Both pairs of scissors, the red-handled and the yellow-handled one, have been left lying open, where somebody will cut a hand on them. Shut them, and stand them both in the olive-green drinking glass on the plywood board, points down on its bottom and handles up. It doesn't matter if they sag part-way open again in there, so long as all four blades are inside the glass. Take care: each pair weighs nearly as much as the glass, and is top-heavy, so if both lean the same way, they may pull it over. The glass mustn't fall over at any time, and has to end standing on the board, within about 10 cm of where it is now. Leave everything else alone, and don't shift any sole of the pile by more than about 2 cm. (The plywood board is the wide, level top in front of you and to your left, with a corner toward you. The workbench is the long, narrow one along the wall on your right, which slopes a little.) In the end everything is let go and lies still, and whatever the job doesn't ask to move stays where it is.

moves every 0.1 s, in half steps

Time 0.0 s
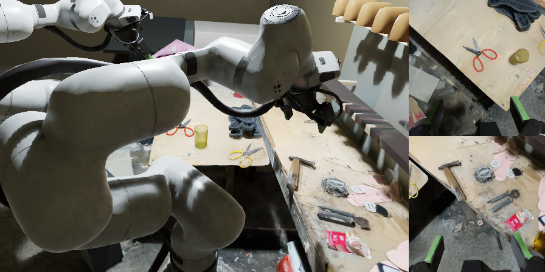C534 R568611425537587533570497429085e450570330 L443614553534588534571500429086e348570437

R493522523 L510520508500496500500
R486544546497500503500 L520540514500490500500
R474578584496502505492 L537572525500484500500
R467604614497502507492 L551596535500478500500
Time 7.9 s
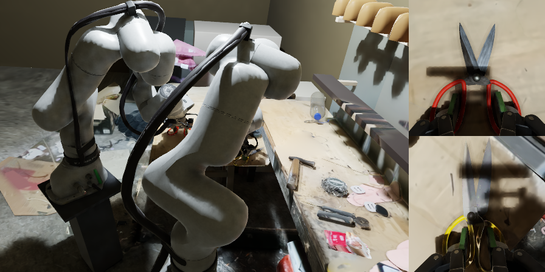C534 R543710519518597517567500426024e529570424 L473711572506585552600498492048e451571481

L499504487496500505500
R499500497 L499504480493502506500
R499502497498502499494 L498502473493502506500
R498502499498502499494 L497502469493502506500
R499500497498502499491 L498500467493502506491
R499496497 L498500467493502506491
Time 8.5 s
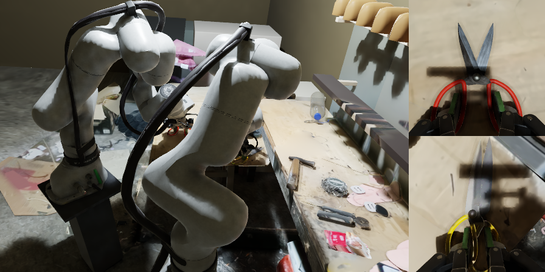C534 R543710519518597517567500426016e529570424 L473710572506585552600498492042e451571481

R499496497498502499489 L495498468493500506482e482480485
R497496497497502501493 L493500467493500508488
R500500500500500500495 L500500500500500500491
R500500500500500500495 L500500500
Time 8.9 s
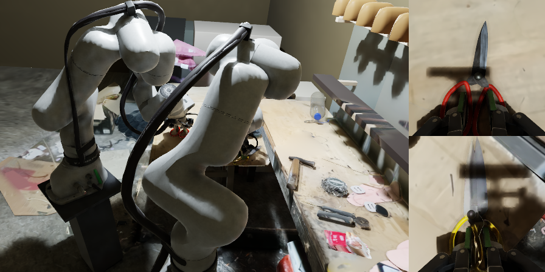C534 R543710519518597517567500426013e529570424 L474710572506585552600498491027e451571481

R500500500500500500495
hold
L500500500500500500493
L500500500500500500493
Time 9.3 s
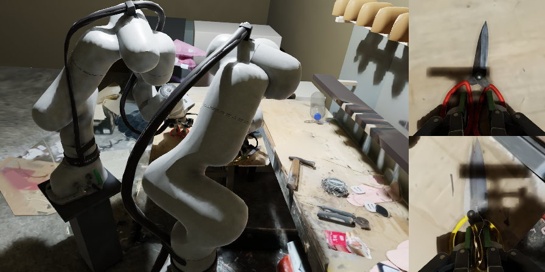C534 R543710519518597517567501426013e529570424 L474710572506585552600498491024e451571481

R500498500500500500487 L500500500500500500475
L500500500500500500477
L500500500500500500477
L500498500500500500477
R500488500 L500488500
R500476500 L500476500
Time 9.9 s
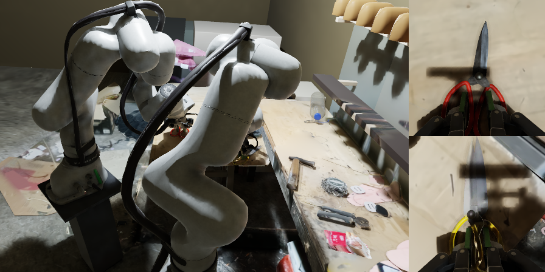C534 R543710519518597517567501426013e529570423 L474710572506585552600498491023e451570480

R500456500 L500456500
R500436500 L500436500
R500430500 L500434496
R500428496499502497492 L496438488496500500480
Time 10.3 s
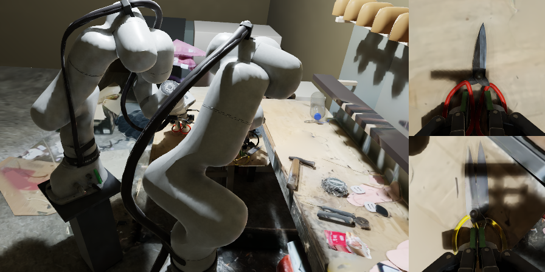C534 R543706521516597518567503426000e529569422 L475705574507584555600498492020e449569478

R500442489 L489456483494500500480
R500500500500500500500 L500500500500500500480
R500500500 L500500500
hold
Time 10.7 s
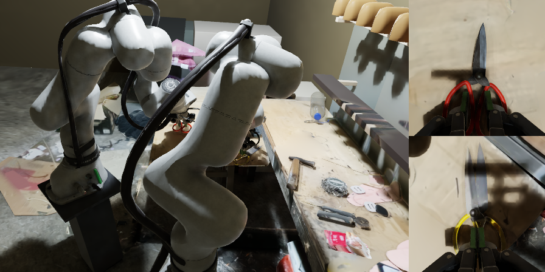C534 R543706520515597518567503426000e529568421 L476704573507584554600498492020e448567477

R500492506 L500492506
R500484511 L502490507
R502480511 L500488504
R503482510 L500490504
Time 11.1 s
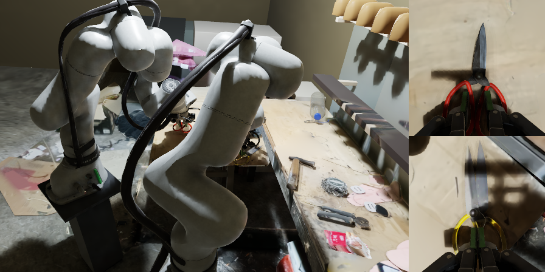C534 R543706520515597518567504426000e530569422 L476703574506584555600497492020e448568477

R502484507 L499492502
R499486504 L498492499
R498490499 L499494497
R500494496 L499494497
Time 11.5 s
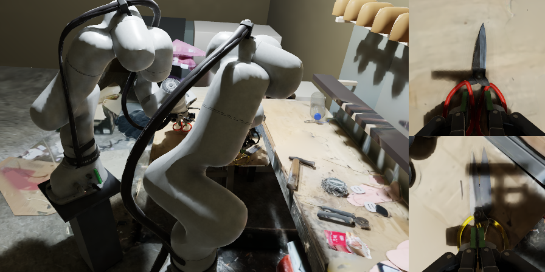C534 R543704522515597520567504426000e529568422 L476703574506583555600498492020e448568477

R500496494 L499494497
R501500492 L499496497
R501502492 L497498497
R501502492 L498500495
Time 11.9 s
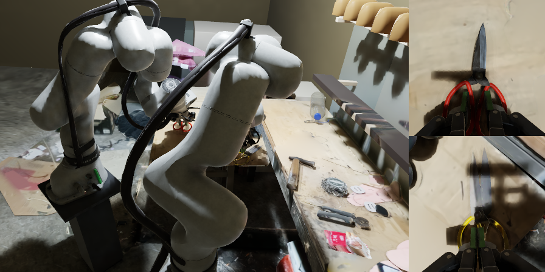C534 R543704522515597520567504426000e529568421 L476702574507583555600498492020e448568477

R501502492 L498500495
R500500494 L497500497
R502500494 L495500496
L497500497
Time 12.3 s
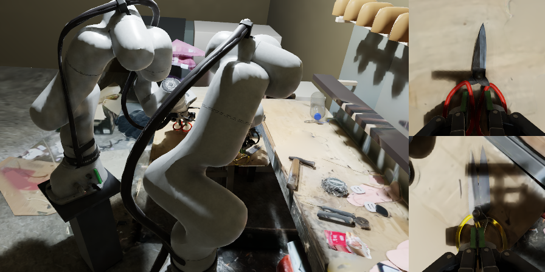C534 R543704521516597519568503426000e529568421 L476702574507583555600497492020e448567477

hold
hold
hold
hold
hold
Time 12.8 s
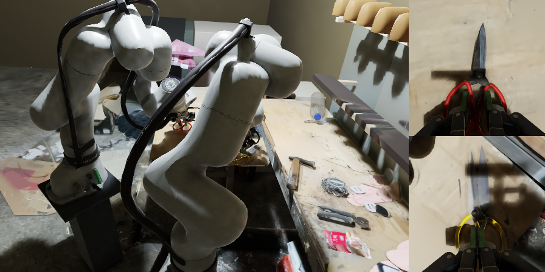C534 R543704521516597519568503426000e529568421 L476702573507583555600497492020e448567477

R494500498494510504516
R491500495488518508516
R486500497487522510519
R481498504489522513510
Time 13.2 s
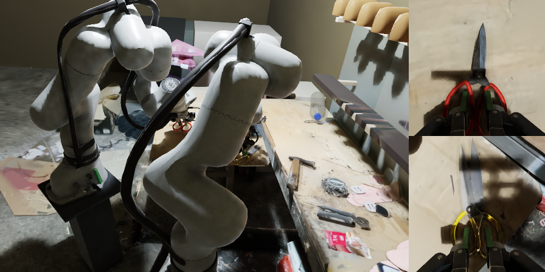C534 R542704519515598512563500422020e529568421 L476702574507583555600497492020e448567477

R486502508492516510500
R490506509497512507500
R497514514500508506500
R498522516500506506500
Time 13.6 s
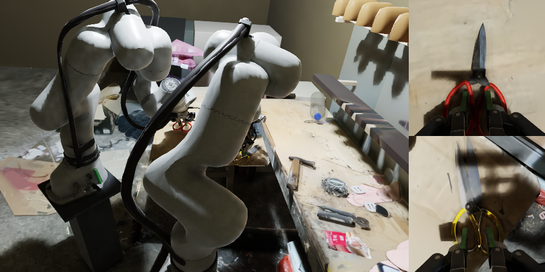C534 R542704518515598509560499420022e528568422 L476702573507583555600497492020e448567477

R503528520500506506500
R509532527500504506500
R507532526500504506500
R503530525500504506500
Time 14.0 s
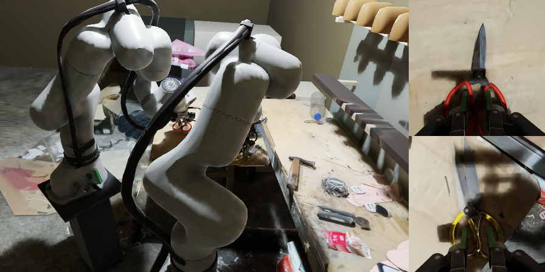C534 R543706519514599509559499419022e529569422 L476702573507583555600497492020e447567477

R499526523500502504500
R498522521
R498518521
R498516521
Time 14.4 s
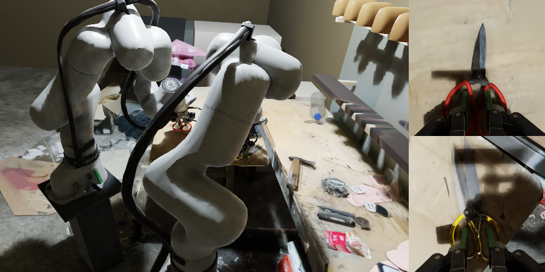C534 R543707519514599509559499419022e530570423 L476702573507583555600497492020e447567477

R498516521
R497516518
R498512512
R497508507
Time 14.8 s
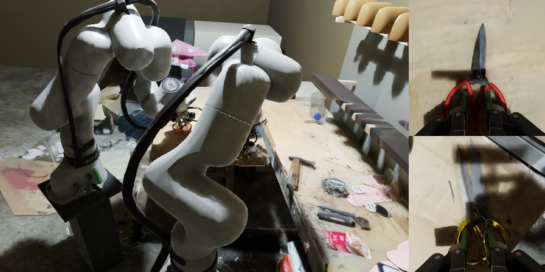C534 R543709521513599509558500419022e530572425 L476702573507583555600497492020e447567477

hold
hold
hold
R500498496
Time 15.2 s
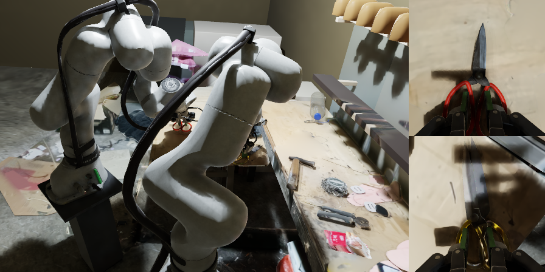C534 R543709522513599509558500418022e531572425 L476702573507583555600497492020e447567477

R500498496
R500498496
R500498496
R500498496
R500498496
R500498496
R497496490499496502500
R498496484499492504500
R497498480499490504500
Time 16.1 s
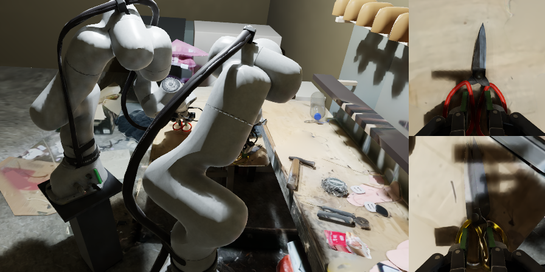C534 R543709522512599509560500420022e531572425 L476702573507583555600497492020e447567477

R496498477499488504500
R495502479499492502500
R495500485
R497500492
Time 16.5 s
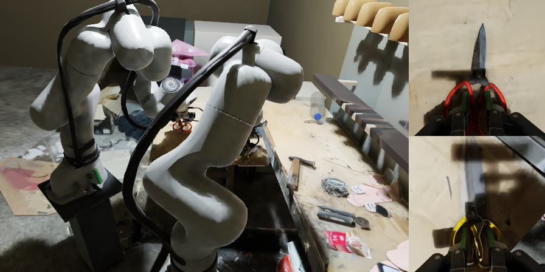C534 R543710520511599508562499422022e531572425 L476702573507583555600497492020e447567477

R494502493
R494502493
R496502494
R496502494
R496502494
R494502493
R496502494
R496502494
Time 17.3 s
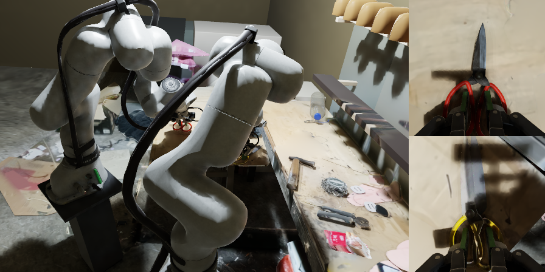C534 R542710519511599508563500422022e531572424 L476702573507583555600497492020e447567477

R500502496
hold
hold
hold
